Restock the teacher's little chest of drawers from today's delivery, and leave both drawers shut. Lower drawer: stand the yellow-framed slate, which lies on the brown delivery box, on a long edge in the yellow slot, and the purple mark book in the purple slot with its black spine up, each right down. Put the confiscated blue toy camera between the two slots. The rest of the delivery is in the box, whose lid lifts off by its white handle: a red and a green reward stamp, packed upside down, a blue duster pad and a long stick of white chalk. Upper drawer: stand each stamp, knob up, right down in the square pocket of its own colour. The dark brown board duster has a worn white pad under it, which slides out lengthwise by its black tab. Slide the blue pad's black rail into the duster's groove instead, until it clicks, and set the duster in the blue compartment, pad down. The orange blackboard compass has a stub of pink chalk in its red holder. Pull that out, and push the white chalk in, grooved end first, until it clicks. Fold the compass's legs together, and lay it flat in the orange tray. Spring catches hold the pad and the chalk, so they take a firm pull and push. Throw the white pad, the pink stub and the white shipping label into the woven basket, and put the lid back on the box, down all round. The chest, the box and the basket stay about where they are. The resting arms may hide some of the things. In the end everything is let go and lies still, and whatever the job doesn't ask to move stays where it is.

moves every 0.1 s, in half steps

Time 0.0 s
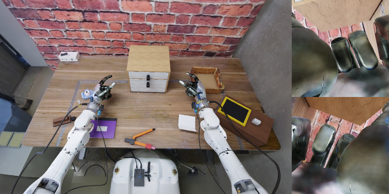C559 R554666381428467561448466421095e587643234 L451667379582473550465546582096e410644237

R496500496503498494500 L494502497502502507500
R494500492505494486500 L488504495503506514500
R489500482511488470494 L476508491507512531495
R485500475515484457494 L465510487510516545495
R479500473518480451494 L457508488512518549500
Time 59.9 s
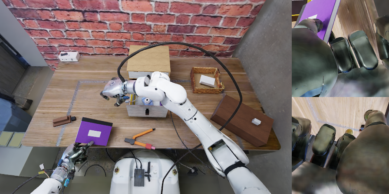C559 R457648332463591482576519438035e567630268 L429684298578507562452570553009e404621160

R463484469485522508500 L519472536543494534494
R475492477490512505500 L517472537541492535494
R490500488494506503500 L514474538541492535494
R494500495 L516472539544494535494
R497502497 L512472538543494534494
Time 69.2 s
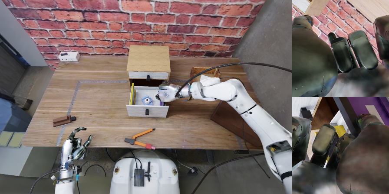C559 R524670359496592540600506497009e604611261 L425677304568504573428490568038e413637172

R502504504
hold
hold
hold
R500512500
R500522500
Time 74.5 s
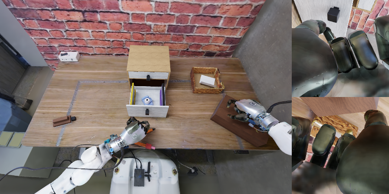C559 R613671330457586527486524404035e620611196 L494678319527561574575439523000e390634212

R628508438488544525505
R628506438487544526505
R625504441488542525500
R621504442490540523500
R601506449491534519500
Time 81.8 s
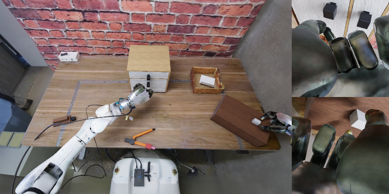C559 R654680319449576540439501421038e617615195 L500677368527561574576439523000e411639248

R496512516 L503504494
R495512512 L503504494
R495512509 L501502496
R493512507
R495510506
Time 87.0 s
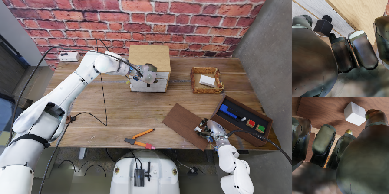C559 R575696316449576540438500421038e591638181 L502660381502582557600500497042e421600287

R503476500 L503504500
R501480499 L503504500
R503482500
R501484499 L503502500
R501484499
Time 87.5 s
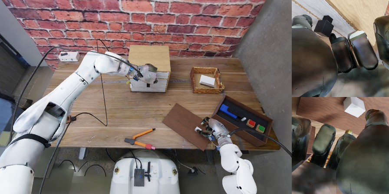C559 R575692316449576540438500421038e592637181 L502661381502582557600500497042e421600287

R501484499 L503502500
R503490500 L501502501500502500491
R503496500 L501500501500502500491
L500500500500500500481
L500500500500500500481
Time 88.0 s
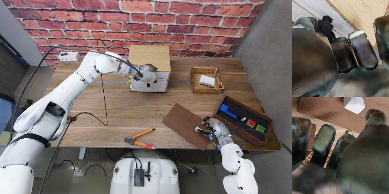C559 R575690316449576540438500421038e592637181 L502661381502582557600500496022e421600287

L500500500500500500484
L500500500500500500488
L500500500500500500493
L500500500500500500493
L500500500500500500493
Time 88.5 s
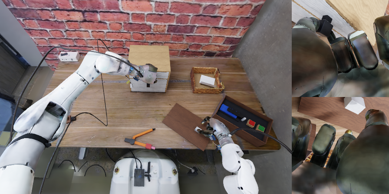C559 R576690316449576540438500421038e593636180 L502661381502582557600500496019e421600287

hold
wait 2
R518496498501498499500 L499500486500500500484
R537492496 L499500472
R582480491498498493500 L498500443
R615472486498498487500 L498500422
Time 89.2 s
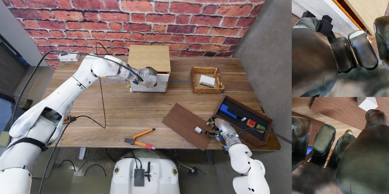C559 R585688315450577538440501420038e596633179 L502661373502582557600500497019e416604284

R641462485496500483500 L496500412
R643462480494500483500 L498500411
R648464481494500483507 L498500411
R649472479492502485507 L498500411
R651480481488504486507 L498500411
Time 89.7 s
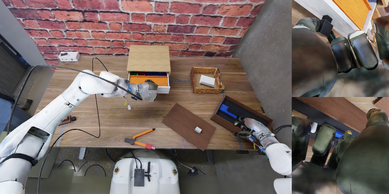C559 R619680310460586532442503419044e606622177 L501661352502582557600500497019e405613273

R649486482485504486500 L498500411
R647492485485504486505 L497500421
R642496487487504488500 L497500429e466506466
R621502489490504488500 L498500452e475500477
R601508490493504490500 L499500469
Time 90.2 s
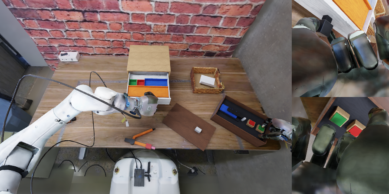C559 R652680306470593523440500420049e615615184 L501661336502582557600500497019e398616265

R563512493494502495500 L499500486500500500514
R541508497497502494500 L500500494500500500507
R516502501 L500500497500500500526
R504502501 L499500499500500500522
L499500499500500500510
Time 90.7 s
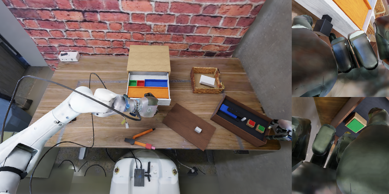C559 R659681305473594521439500421049e616613187 L501661335502582557600500496041e397616264

hold
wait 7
R508516518 L499480486
R516530533 L499464475
R514534535 L499460477
R507520520 L497478492
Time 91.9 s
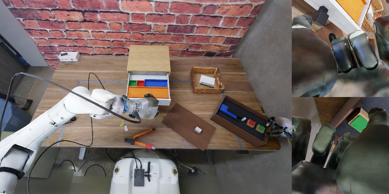C559 R661686311473594521439501421049e618614193 L501656330503582557600499496041e396615264

R502518515500502503500 L497490500
R502520515 L497498503
R501522514
R500518511
R499516507
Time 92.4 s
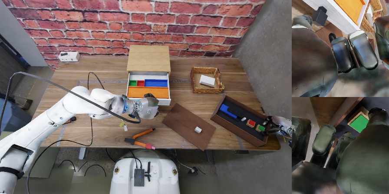C559 R662690314473594522438500421049e618615197 L501655330502582557600500496041e396615264

R496514504
R494516503
R497516503
R497514500
R497508500500502500460
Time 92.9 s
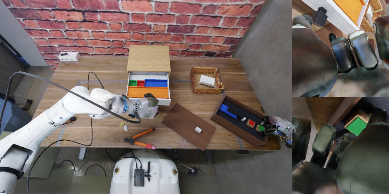C559 R661693315473594521439500421040e617616198 L500655330502582557600500496041e396615264

R499504499500502500460
R499502501500500500472
R499502501500500500472
R500500500500500500472
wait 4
R501500499499502499490
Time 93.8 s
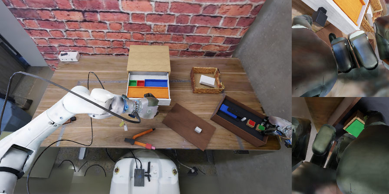C559 R661693315473594522438500422031e618616199 L501655330502582557600500496041e396615264

R503500500494502497490
R502498504486502506490
R503496506477500517490
R505496507474500520490
R506496508472500518490
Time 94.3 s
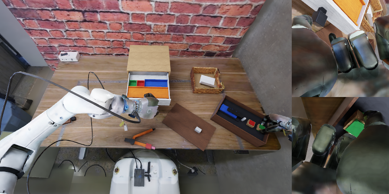C559 R662692315463593506439481423031e620612209 L501655330502582557600500496041e396615264

R504496504485500511490
R500498500
R495502493
R494500492
R494496495504502496490
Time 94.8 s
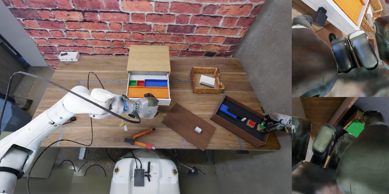C559 R662692315461592503439477424031e621611212 L501655330502582557600500496041e396615264

R496492496510500493490
R496488496514500491490
R497484494516500488490
R495482493521500484490
R495482493522500482490
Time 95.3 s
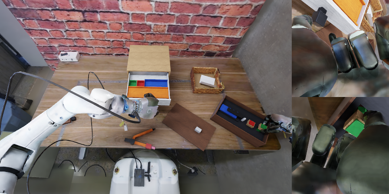C559 R661688314472595517438495422031e619613201 L501655330502582557600500496041e396615264

R495490493511500491490
R498496496
R501496501
hold
hold
R500484500 L500496500496496496500
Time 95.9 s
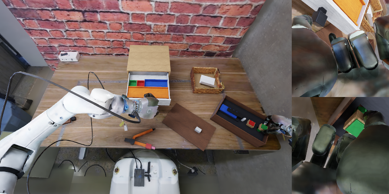C559 R661687314474595519438499422031e618614196 L501655330502582557600500497041e396615264

R500468500 L501490501491490492500
R475438510513494507490 L506480505481480482500
R451418518525490514490 L509472505472472474500
R420420525534484523490 L510472512468468470500
R404430531539482528490 L511476515465468470500
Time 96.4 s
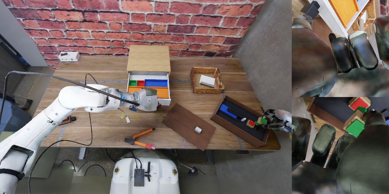C559 R648672318460586533444506417031e616616190 L503649331510592538597482519041e396617263

R391444533538482532490 L512480514463468469500
R387454535537484534490 L513482515463468469500
R381456538536486535490 L515486514462468471500
R377462537534486537490 L515488514462470471500
R376462538533488538490 L515486511460472469500
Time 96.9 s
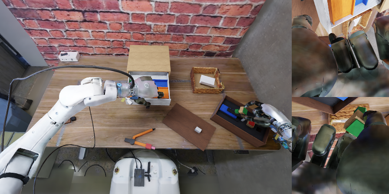C559 R619660327432555549452517414031e607626187 L507643334529595511580470552041e398622260

R374464537530490541490 L513488512459472471500
R371462534529490543490 L512488514459474471500
R370460533529492543490 L513486512459476468500
R370460533529492545490 L512488514458476469500
R368458531528492547490 L510488512456476468500
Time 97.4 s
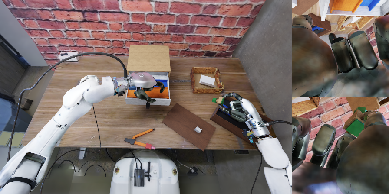C559 R588649334416511553450520416031e595639191 L511638337554583486558475578041e402628257

R371458531525492550490 L510488512456478468500
R370458530523492551490 L509488514456478468500
R370458530523492551490 L509488514457480466500
R368458528522490553490 L509488511457482466500
R375458527519490553490 L508490512457482466500
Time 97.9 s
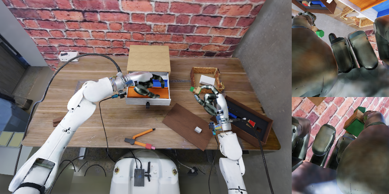C559 R557639341419463545447514416031e576650201 L514634340579554471538494592041e408635253

R381458526516490553490 L506488514456482465500
R400464523513490545490 L506490514457484464500
R417470519510490536490 L506490514457484464500
R448480512507492522490 L505492513457486464500
R464488507503494514490 L506494511457486464500
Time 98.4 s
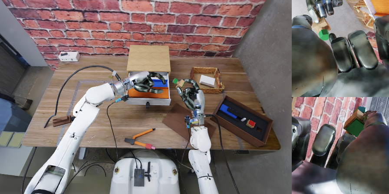C559 R538632345432435535450505413031e561654211 L517630343594514469528520594041e416642247

R485494505502498507490 L505498513459486465500
R490496502 L505500510460488464500
L502504507466490469500
L502508504472492474500
L500508503484494482500
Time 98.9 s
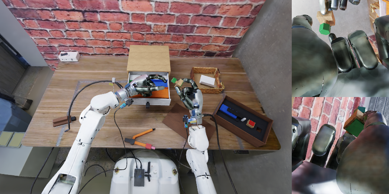C559 R537631346433434534451505413031e560654212 L518629344595480477529538588041e425648241

L500508503488496489500
L497504503494496495500
hold
Le490498499
Le490498502
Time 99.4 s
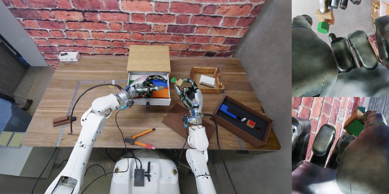C559 R536631346433434534451505413031e559654212 L518630345595475480529540587041e426649239

L500504497
hold
hold
hold
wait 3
L519496515
